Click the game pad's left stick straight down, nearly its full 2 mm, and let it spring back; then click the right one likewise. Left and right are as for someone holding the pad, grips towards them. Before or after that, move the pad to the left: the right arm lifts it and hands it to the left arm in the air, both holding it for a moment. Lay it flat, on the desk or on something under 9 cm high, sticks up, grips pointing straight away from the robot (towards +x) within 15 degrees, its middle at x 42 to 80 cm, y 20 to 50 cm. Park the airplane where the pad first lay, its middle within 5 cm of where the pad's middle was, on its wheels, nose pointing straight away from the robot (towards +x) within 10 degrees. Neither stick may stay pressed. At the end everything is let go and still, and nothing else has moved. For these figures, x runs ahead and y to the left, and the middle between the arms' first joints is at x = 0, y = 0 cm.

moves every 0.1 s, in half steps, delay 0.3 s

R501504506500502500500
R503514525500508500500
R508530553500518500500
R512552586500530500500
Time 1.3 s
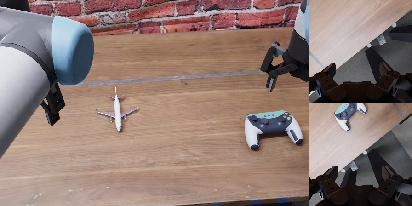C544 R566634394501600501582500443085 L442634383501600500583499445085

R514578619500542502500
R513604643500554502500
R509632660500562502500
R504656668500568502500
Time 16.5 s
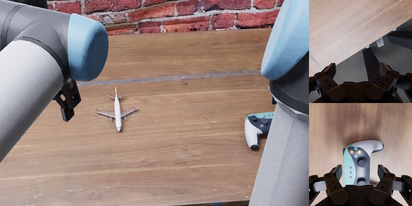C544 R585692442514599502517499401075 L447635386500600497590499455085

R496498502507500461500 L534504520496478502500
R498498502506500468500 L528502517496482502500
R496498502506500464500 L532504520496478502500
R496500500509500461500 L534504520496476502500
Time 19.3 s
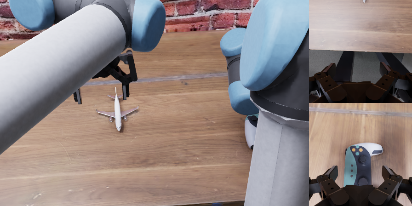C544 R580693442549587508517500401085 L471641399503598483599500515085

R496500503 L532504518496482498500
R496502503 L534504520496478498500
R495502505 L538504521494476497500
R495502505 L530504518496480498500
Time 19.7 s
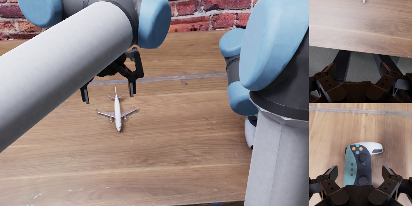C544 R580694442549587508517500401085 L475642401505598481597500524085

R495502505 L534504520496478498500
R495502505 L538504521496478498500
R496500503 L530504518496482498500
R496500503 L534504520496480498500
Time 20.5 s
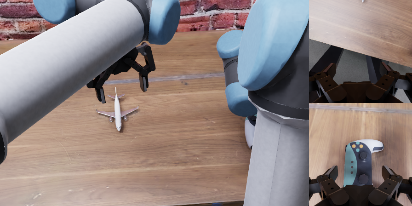C544 R578695442549587508517499401085 L482643405510597478591500541085

R498502504 L530504518496482498500
R498502504 L534504520496478498500
R498504504 L538504521497476496500
R498502504 L532504518496480498500
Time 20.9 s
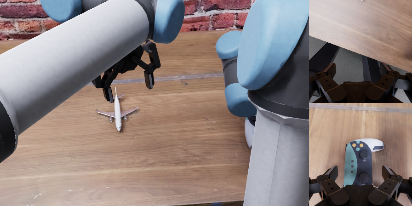C544 R578696442549587508517499401085 L486644407512597478587500549085

R498504504 L536504520497478496500
R498504504 L538506521497478496500
R498504504 L530504518498482496500
R498504504 L534504520497480496500
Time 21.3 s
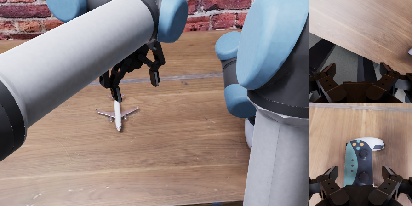C544 R578696442549587508517499401085 L489645409515596477583500557085

R498504504 L538504521497478496500
R498504504 L532504518496482498500
R498504502 L536504520497478496500
R498506502 L538506523497476496500
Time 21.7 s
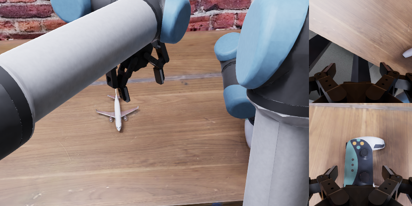C544 R577697442549587508517499401085 L493646411519596477577500563085

R500504502 L530504518498482496500
R500506502 L534504520498480496500
R500506502 L538504521497478496500
R500506502 L532504518498482496500
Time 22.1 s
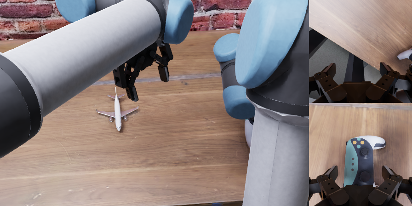C544 R577697442549587508517500401085 L496647413522595477571500570085

R498506502 L534504520497478496500
R498506500 L538504521497476496500
R500504500 L530504518498482496500
R500506500 L534504520498480496500
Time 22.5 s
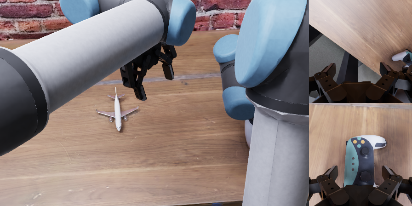C544 R577698442549587508517500401085 L500647415525594478565500576085

R500506500 L538506521498478496500
R500506500 L532504518498482496500
R500506500 L534506518497480496500
R500506500 L534506518497480496500
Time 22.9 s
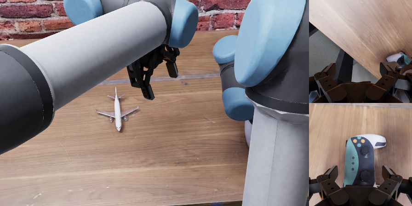C544 R577699442549587508517500401085 L503648417529594479558500581085

R500506500 L530506516497482496500
R500506500 L530506518498480496500
R500506500 L530504518498480496500
R500506500 L530506516498482496500
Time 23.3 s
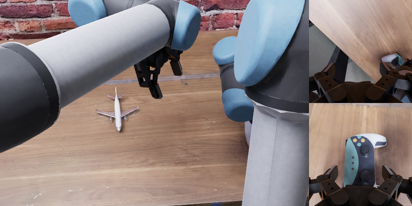C544 R577700442549587508517500401085 L507649419532593481551500586085

R500504500 L525506513498484496500
R500504500 L525506511498484496500
R500504500 L523506511498484496500
R500504500 L521506511498484496500
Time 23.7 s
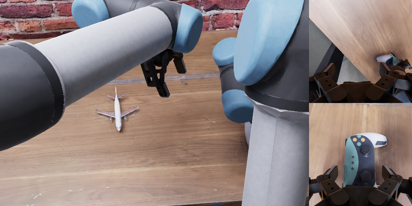C544 R577700442549587508517500401085 L510649421535592483544500590085

L519506508498486496500
R500506500 L517506508498482496500
R500508500 L515506506498478496500
R500510500 L513506506497474494500
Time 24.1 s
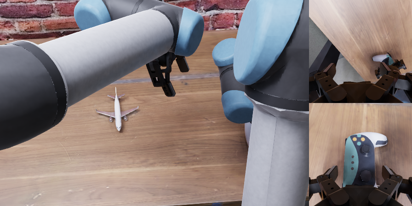C544 R577701442549587508517500401085 L512649422537591485538500592085

R500510500 L513504506497472494500
R500510500 L513502506497470492500
R500510500 L513500506499470492500
R500508500 L509500505499476494500
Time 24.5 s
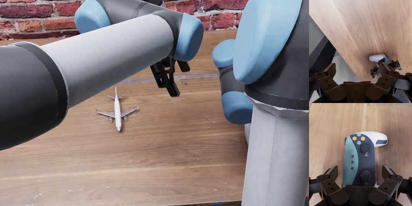C544 R577702442549587508517500401085 L514650424540591487529500596085

R500508500 L507498505501478494500
R500508502 L508498503501478494500
R500506502 L508498503501482494500
R502506500 L508498503501480494500
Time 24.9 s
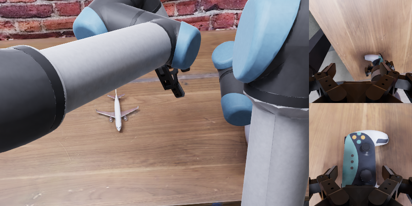C544 R577703442549587508517500401085 L515651424544589492518501598085

R502506500 L510498503501480494500
R502506500 L510498503501480494500
R502506500 L510498503500482496500
R500508500 L510498503500484496500
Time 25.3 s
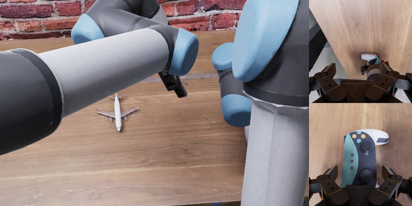C544 R577704442549587508517500401085 L516651425547588495509500600085

R500506500 L508498503500486496500
R500506500 L508498503500488496500
R502506500 L508498503500492498500
R502506500 L508498503500494498500
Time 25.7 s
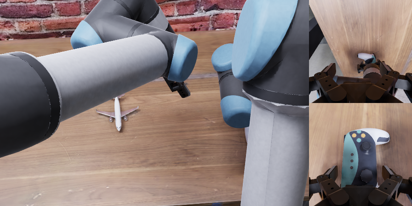C544 R577705442549587508517500401085 L517651425549587499501500600085

R502506500 L508498503
R502506500 L508500501
R502504500 L506500501
L506500501
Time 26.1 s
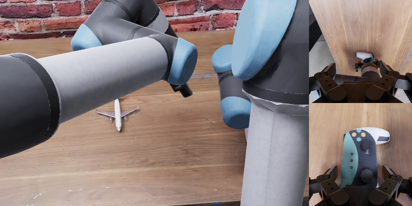C544 R577706442549587508517500401085 L518651426549587501497500600085

L504502500
hold
hold
hold
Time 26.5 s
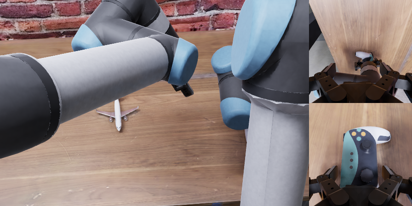C544 R577706442549587508517500401085 L518651426550587501497500600085

hold
R500500500500500500460
R500498500500500500460
R500498500500500500460
R500498500500500500460
R500498500500500500460
R500500500500500500460
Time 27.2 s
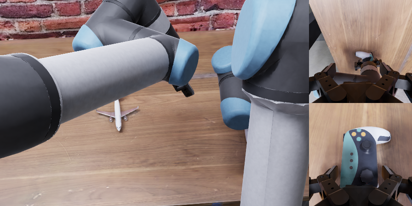C544 R577706442549587508517500401077 L518651426550587501497500600085

R500500500500500500460
R500500500500500500460
R500492500
R500486500500498500490
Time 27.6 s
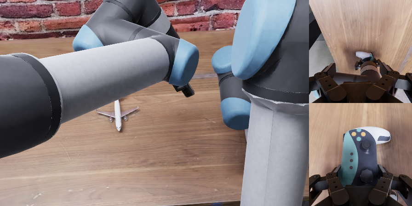C544 R577706442549587508517500401064 L519651426550587501497500600085

R498468500500488500490
R498450502502478500490
R494430501502462500490
R492414501502450500490
R486410500502440500490
R480412498502434500490
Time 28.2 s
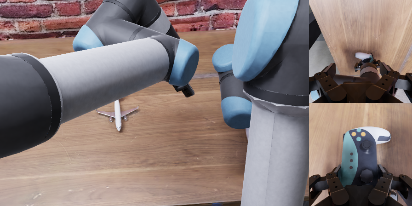C544 R577703442549587510521499402063 L519651426550587501497500600085

R474430495502432500490
R468450494502430500490
R467466492502430498490
R465478492502430498490
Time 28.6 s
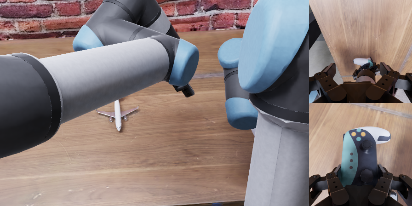C544 R575694442545587521543500410063 L519651426550587501497500600085

R463484491502430498490
R463486491502430500490
R463486491502430500490
R463486491502430500490
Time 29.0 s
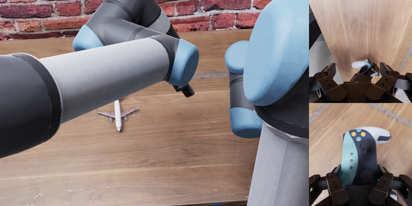C544 R572690441537587533567500426063 L519651426550587501497500600085

R463486491502430500490
R461486491502430500490
R461488491502430500490
R461488489502430500490
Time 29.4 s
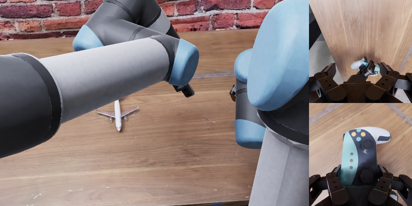C544 R567689440526587542586500449063 L519651426550587501497500600085

R461482489502430500490
R463474489502430500490
R461466489502430500490
R457462487502430500490
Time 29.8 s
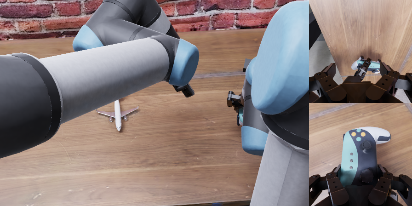C544 R563688438512587547597500476063 L519651426550587501497500600085

R455458487502430500490
R453458486502430500490
R454456484502430500490
R454456484502430500490
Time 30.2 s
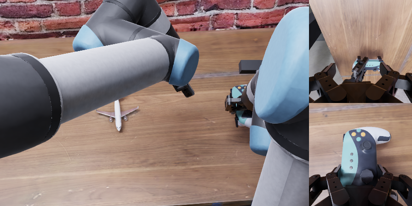C544 R558685437498587549600500505063 L519651426550587501497500600085

R455454487502430500490
R455452487502430500490
R455452487504430500490
R455452487504430500490
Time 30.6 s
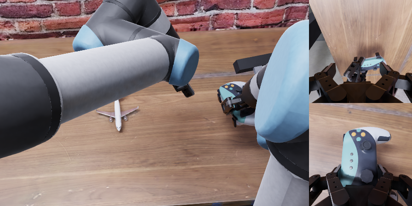C544 R552681435483587546594500533063 L519651426550587501497500600085

R455452487504430502490
R455452487502430502490
R455452487502430500490
R455450487502432500490
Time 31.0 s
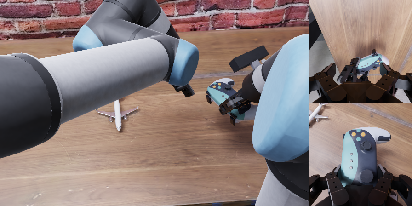C544 R547676432471587539580500559063 L519651426550587501497500600085

R455450487502432500490
R454450484502430500490
R454450484502430500490
R454452484502430500490
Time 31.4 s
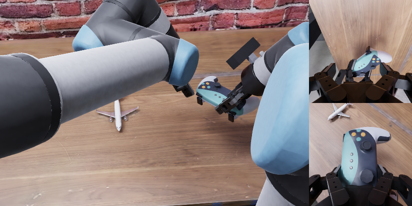C544 R542671430460587529560501580063 L519651426550587501497500600085

R456454485502430502490
R458456485502430502490
R463462488502432502490
R467466488502436502490
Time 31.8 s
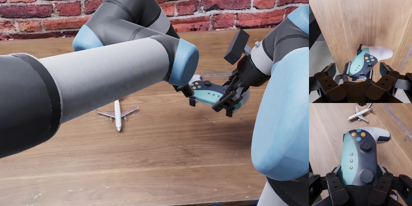C544 R537666428454587517535500594063 L519651426550587501497500600085

R477474493502452500490
R482482496500468500490
R490488499500482500490
R494492501500492500490
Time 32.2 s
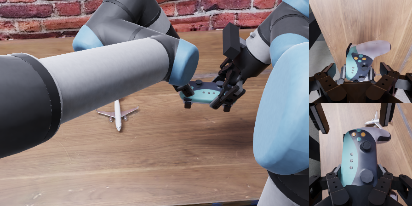C544 R533662427450587503507500600063 L519651426550587501497500600085

R496494502
R496494502
R496496502
R496496502
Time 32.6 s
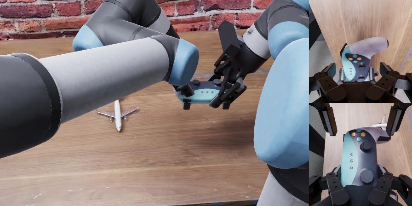C544 R531661426450587498497500600063 L519651426550587501497500600085

R498496502
R498496502
R498496502
R498496502
R498496502
R500496502
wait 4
R494492501
R490484501
R480472502
R473462503500498500490
R469456502
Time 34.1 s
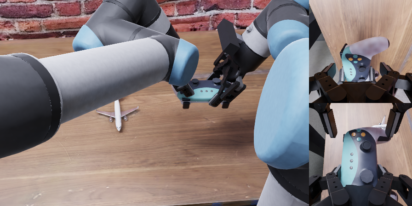C544 R531660426450587498497500600063 L519651426550587501497500600085

R469454502
R474460501
R478466501
R484476500
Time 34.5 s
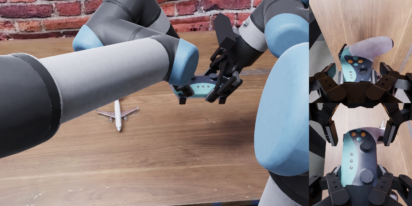C544 R528656427450587498497500600063 L519651426550587501497500600085

R490486501
R494492499
R496496500
hold
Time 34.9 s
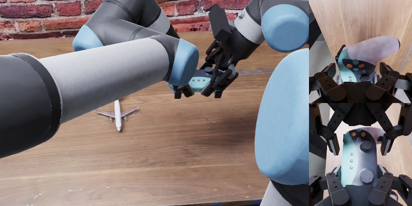C544 R525652427450587498496500600063 L519651426550587501497500600085

hold
hold
L500500500500500500460
L500500500500500500460
L500500500500500500460
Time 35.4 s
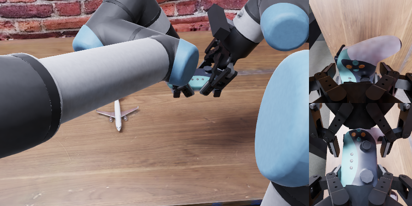C544 R525652427450587498496500600063 L519651426550587501497500600085

hold
L500500500500500500460
L500500500500500500460
L500500500500500500460
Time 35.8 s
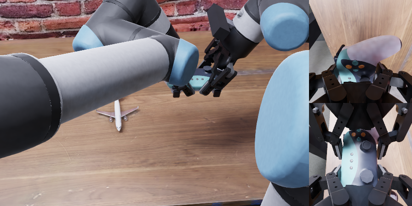C544 R525651427450587498496500600063 L518651426550587501497500600066

L500500500500500500460
hold
hold
hold
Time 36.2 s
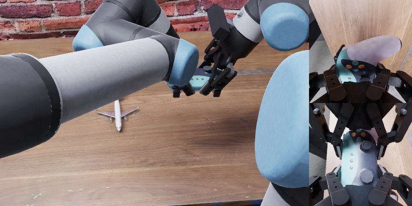C544 R525651427450587498496500600063 L518651426550587501497500600064

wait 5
R502500500500498500521
R502498500500498500521
R504496500500498500521
R506492501500500500521
R512480501500500500515
R520470500
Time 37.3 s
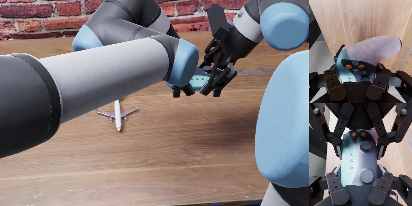C544 R525651427450587498496500600067 L519651426550587501497500600064

R530452500
R538440501
R542432501
R544426501
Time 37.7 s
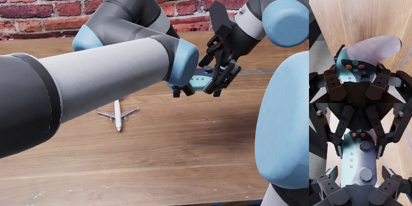C544 R526649427450587498495500600084 L518651426550587501497500600064

R540434501
R536442500
R526460499514472500500
R518474498530446500500
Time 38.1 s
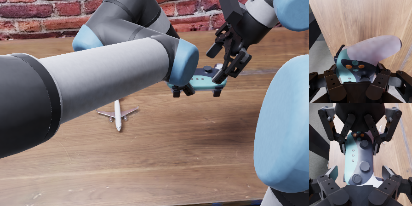C544 R530641427450586498495500600084 L518651426550587501497500600064

R512486497550410502500
R508494499566384502500
R504498498568380502500
R504500498568382502500
